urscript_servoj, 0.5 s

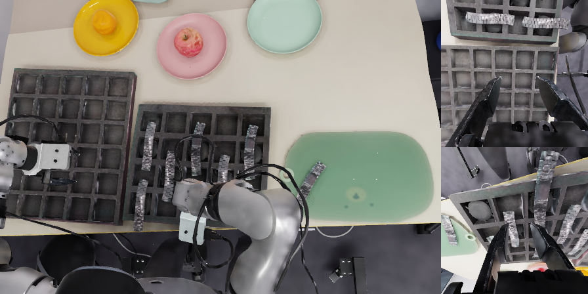R joints -127 -45 119 -28 16 5 50, 208 -52 76, 2 -2 -100, 19 98 -2, 36. L joints -79 85 -68 21 -26 0 -88, 276 254 126, -1 -34 -94, -100 0 1, 58. Camera 147 -203 867, 22 16 -96, 2 -99 -16
servoj([-2.2197, -0.7827, 2.0734, -0.4855, 0.2809, 0.0935, 0.8681]) # right
rq_move(143) # right
servoj([-1.3853, 1.4788, -1.1898, 0.3606, -0.4517, 0.0074, -1.5429]) # left
rq_move(74) # left

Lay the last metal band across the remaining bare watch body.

servoj([-2.1982, -1.1804, 2.2055, -0.4619, 0.0642, -0.1783, 0.9210]) # right
rq_move(140) # right
